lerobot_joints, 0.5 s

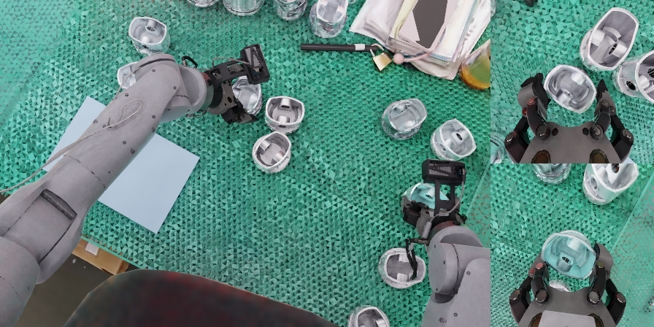R joints -86 -70 89 -94 -71 -11 57, 434 -286 45, 52 14 -84, 25 -97 -1, 77. L joints 54 -78 -62 -53 79 -36 -31, 522 113 27, 38 -49 -79, -79 -61 0, 88. Camera 203 3 1075, 18 6 -98, 34 -94 0
{"right_j1.pos": -85.6, "right_j2.pos": -70.3, "right_j3.pos": 88.7, "right_j4.pos": -94.2, "right_j5.pos": -71.4, "right_j6.pos": -10.8, "right_j7.pos": 56.7, "right_grip.pos": 64, "left_j1.pos": 53.8, "left_j2.pos": -78.3, "left_j3.pos": -61.9, "left_j4.pos": -53.1, "left_j5.pos": 78.6, "left_j6.pos": -36.5, "left_j7.pos": -31.0, "left_grip.pos": 73}

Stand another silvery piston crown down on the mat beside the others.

{"right_j1.pos": -74.7, "right_j2.pos": -75.2, "right_j3.pos": 77.2, "right_j4.pos": -95.3, "right_j5.pos": -73.6, "right_j6.pos": -12.2, "right_j7.pos": 65.6, "right_grip.pos": 33, "left_j1.pos": 68.5, "left_j2.pos": -71.2, "left_j3.pos": -73.1, "left_j4.pos": -82.0, "left_j5.pos": 68.3, "left_j6.pos": -26.1, "left_j7.pos": -51.4, "left_grip.pos": 90}
